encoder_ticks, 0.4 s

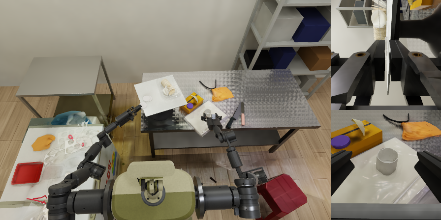R joints -74 61 77 -90 13 41 22, 686 -417 139, 87 -3 -49, -3 -100 0, 77. L joints -121 -92 112 -34 46 -41 41, 712 125 220, 66 -75 -1, -1 0 -100, 5. Camera -172 -39 1461, 57 -2 -82, -3 -100 0
1208,2740,2919,1021,2195,2519,2293,77,672,998,3323,1662,2576,1577,2517,5

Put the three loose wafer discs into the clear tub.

1208,2740,2919,1021,2195,2519,2293,78,692,1016,3334,1601,2589,1598,2481,1
